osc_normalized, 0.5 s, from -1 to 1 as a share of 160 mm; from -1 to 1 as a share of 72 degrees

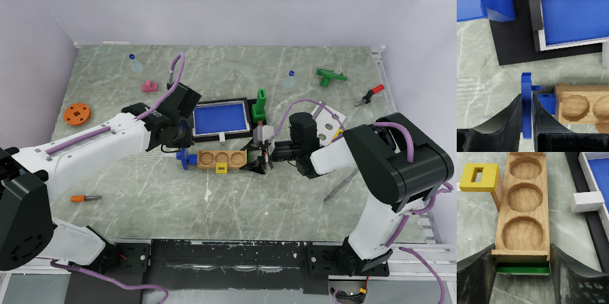R 275 -41 24, 0 97 -25, 100 0 1, 52. L 312 132 74, 49 -1 -87, 0 -100 1, 10. Camera 1 -1 720, 39 1 -92, 1 -100 0

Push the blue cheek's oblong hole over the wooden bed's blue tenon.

[0.000, 0.000, 0.000, 0.000, 0.000, 0.000, 0.75, 0.003, -0.031, 0.012, 0.000, 0.000, 0.000, 1.00]
